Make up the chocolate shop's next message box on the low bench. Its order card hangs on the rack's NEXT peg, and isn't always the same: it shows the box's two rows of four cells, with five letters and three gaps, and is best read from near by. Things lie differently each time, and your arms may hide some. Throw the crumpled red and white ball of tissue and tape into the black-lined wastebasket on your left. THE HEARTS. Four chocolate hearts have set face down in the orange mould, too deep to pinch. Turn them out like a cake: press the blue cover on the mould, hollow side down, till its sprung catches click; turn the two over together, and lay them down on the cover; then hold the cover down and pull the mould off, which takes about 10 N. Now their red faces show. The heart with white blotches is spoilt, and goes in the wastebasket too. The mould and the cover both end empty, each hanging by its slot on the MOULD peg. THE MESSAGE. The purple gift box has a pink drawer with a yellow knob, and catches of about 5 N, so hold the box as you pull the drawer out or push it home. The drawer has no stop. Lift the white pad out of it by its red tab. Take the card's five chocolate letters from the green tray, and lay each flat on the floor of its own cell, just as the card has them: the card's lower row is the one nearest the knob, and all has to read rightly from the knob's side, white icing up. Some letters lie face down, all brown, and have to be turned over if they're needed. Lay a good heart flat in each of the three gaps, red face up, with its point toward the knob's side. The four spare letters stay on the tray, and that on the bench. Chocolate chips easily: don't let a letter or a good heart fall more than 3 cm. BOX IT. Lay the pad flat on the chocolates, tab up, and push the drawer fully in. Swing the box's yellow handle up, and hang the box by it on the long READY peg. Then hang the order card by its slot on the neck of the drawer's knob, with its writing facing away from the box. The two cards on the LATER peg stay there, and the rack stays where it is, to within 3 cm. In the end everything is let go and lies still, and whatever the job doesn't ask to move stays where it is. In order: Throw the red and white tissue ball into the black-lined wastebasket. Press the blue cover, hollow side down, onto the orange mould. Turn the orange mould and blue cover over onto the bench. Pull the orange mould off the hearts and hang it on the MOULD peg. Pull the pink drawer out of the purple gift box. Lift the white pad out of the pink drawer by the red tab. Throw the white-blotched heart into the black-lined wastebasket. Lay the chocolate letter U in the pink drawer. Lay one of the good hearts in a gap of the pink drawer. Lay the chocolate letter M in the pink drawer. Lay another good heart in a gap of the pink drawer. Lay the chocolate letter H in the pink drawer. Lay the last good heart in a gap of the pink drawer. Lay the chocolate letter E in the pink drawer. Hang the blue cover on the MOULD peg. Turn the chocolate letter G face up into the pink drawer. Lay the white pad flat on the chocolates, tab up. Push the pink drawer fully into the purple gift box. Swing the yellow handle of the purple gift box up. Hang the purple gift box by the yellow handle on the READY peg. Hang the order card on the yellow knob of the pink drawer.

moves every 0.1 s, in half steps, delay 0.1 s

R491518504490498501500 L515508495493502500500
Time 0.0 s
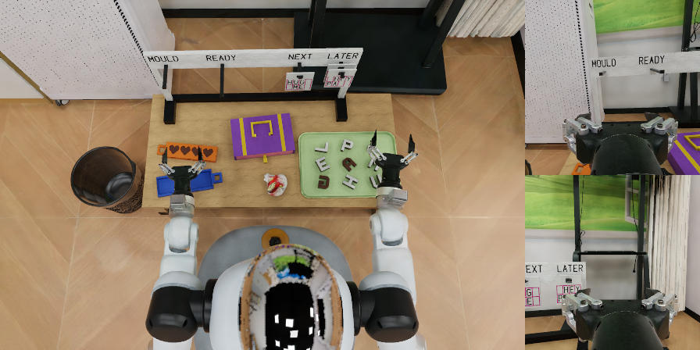C573 R598762367517501599599499483102e589770203 L431785365492515599600506508102e435772200

R482534506479496499500 L530516490483502501500
R468550513468494499500 L556522485473504502500e460494511
R457568516458492500500 L576526479464508501500e454500525
R450572516453488499500 L596528477457512504500
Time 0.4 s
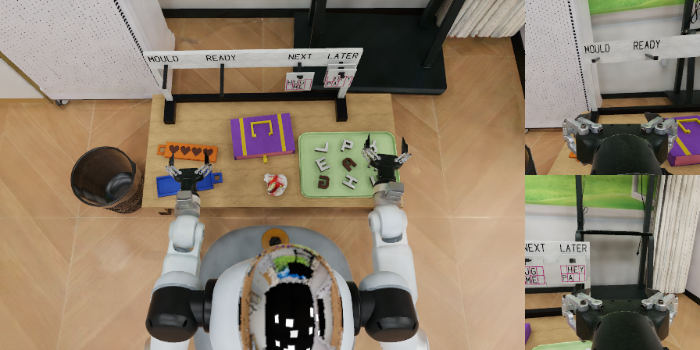C573 R594774368514522596599496486102e593770207 L438791362493532594600508505102e430772202

R450574516451488500500e583490586 L601528478456510503500
R458566507451490500500e681420614 L605528478455510500500e273450696
R464566494449486495500 L604546468445516509500e286428751
R475570473441486492500e689330652 L612560456436518512500e351422784
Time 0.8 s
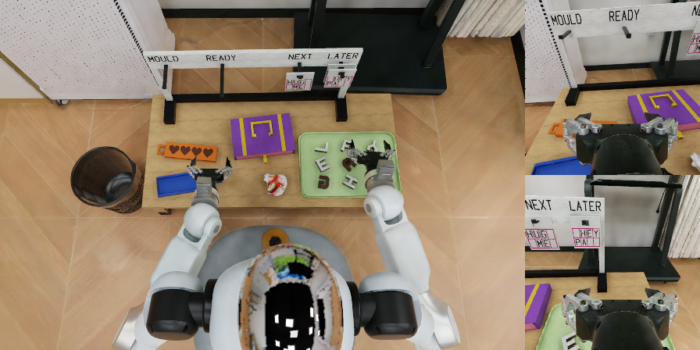C573 R584789369506555583600496495102e612763225 L457796359499556583600504498102e412771222

R485564463440486491500e643324656 L610568448428518517500e422430783
R499550452438488490500e602320647 L602572445426518520500e484442765
R513538449441488489500e564328633 L601570450426518520500e513422769
R517522445444488491500e536328616 L606558457430518518500e529378776
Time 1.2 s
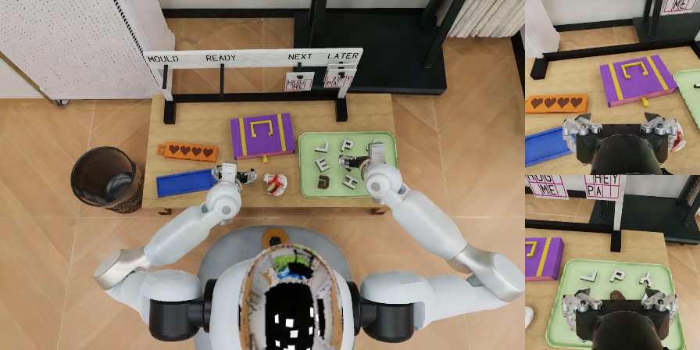C573 R577802360500585553600495508102e638733252 L478807351505583556599502488102e401762261

R518520436445490494500e513312616 L603548467436516517500e558368752
R524516423440490494500e489288620 L584532481445512517500e580380702
R535514409436492493500e456254633 L574516499457508513500e594412640
R548508414440494491500e432250630 L556508501469506509500
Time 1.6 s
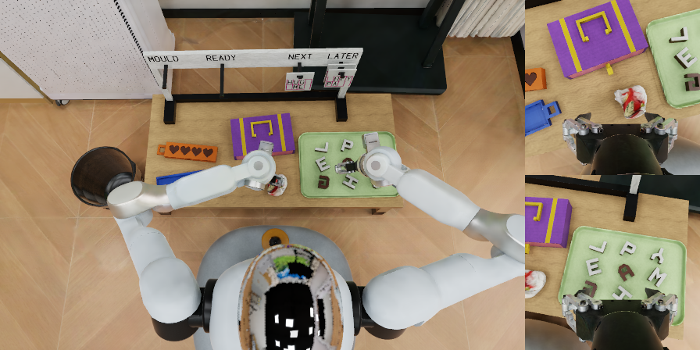C573 R573807349495596527598500518102e640707272 L500816341503599514597500476102e411743302

R571498424447498486500e413256618 L542504500478504505500
R589488454466504483500e428308575 L521502501489500503500e530476528
R594480485483508482500e452370536 L503500507e508482514
R563484508497506489500e482446506 L497502505
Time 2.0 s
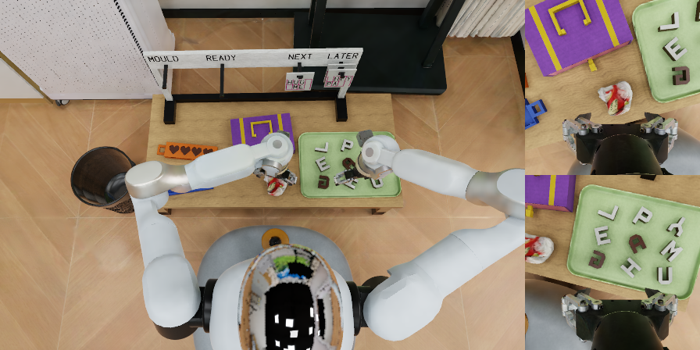C573 R576809337497600501598503522102e631681288 L507816341500600500596500473102e422737312

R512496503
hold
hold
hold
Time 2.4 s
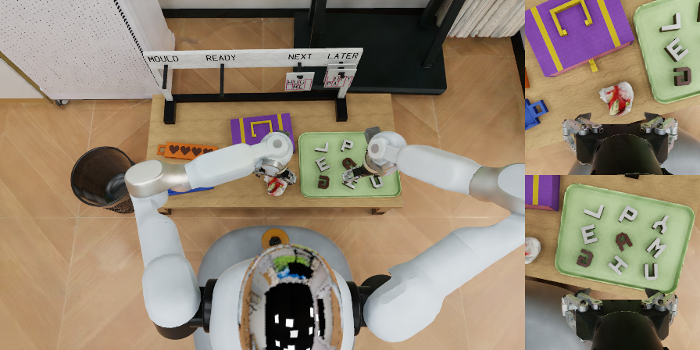C573 R580808338500600500598500520102e629675288 L507817341500600500596500474102e422736313

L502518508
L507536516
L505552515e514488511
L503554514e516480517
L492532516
